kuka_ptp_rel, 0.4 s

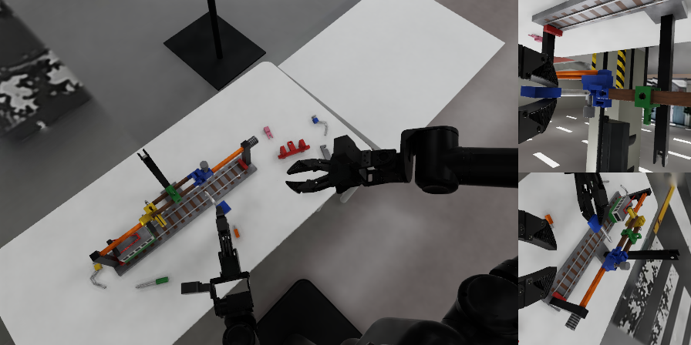R joints 120 -74 -96 -135 -76 14 6, 412 -274 269, 65 50 -57, 60 -80 -1, 21. L joints -24 24 -79 -98 130 -40 -14, 499 -86 174, 85 -52 -1, 1 0 100, 12. Camera 242 6 1053, 28 -27 -92, -69 -72 0

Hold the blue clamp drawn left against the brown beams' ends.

R: GRIP(22.3)
L: PTP_REL {A1 -1.07, A2 -0.55, A3 0.45, A4 1.83, A5 1.15, A6 1.30, A7 -0.36}
L: GRIP(0.0)
